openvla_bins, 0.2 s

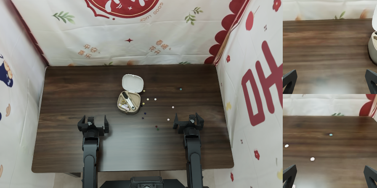R 227 107 1232, -3 -73 68, 100 -2 3, 99. L -234 119 1231, -3 -72 69, 100 0 4, 99. Camera 1254, 1 -40 -91

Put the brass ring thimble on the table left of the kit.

128 126 129 126 128 125 252 130 127 128 125 128 131 253
